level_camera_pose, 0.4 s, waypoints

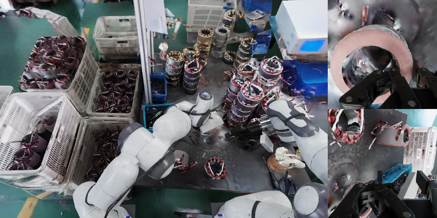R 331 906 446, -77 64 -2, -64 -77 -1, 59. L 230 1083 602, 9 100 2, -90 9 -42, 24. Camera 1163, -1 82 57, 100 1 0
R583726362423564498436423499059 L557771400509600502410509458024

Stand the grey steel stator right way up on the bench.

R583725362423564498436423499063 L550752392553584509421553471000
